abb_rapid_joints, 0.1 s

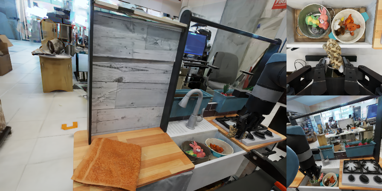R joints -205 -56 119 -154 -87 -27, 527 -84 226, 2 5 -100, 3 -100 -5, 30. Camera 268 480 504, 84 -39 -37, -36 -92 15
MoveAbsJ [-205.0,-55.5,119.3,-153.7,-87.1,-26.9], vmax, fine, tool0;
g_MoveTo 29.9;

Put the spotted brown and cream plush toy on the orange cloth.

MoveAbsJ [-205.1,-59.0,121.8,-153.5,-87.3,-28.7], vmax, fine, tool0;
g_MoveTo 0.3;
